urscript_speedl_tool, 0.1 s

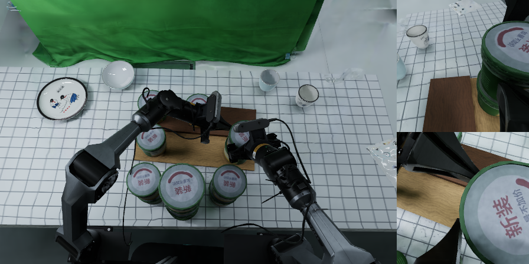R 160 767 274, -13 85 52, 97 -1 26, 93. L 103 765 328, 85 52 -9, -15 7 -99, 0. Camera 938, 2 93 38, 100 -2 0

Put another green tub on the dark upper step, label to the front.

speedl(in_tool([0.063, 0.005, -0.052, 0.08, -0.01, -0.17]), a=5) # right
rq_move(119) # right
speedl(in_tool([0.066, -0.020, -0.051, 0.04, -0.11, 0.02]), a=5) # left
rq_move(255) # left
